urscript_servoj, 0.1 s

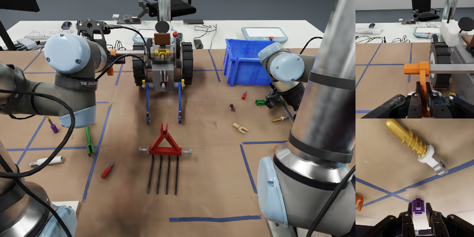R joints 75 -69 126 -126 -132 -59, 356 -516 33, -44 -56 -70, 79 -62 -1, 27. L joints -99 -101 -141 31 97 -4, 519 189 212, 86 0 -51, -1 -100 0, 11. Camera -127 -1 562, 71 -5 -70, -5 -100 1
servoj([1.3124, -1.2058, 2.2060, -2.2077, -2.2967, -1.0251]) # right
rq_move(178) # right
servoj([-1.7263, -1.7547, -2.4675, 0.5337, 1.7013, -0.0648]) # left
rq_move(224) # left

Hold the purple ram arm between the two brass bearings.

servoj([1.2827, -1.1809, 2.2398, -2.2907, -2.3082, -1.0606]) # right
rq_move(255) # left
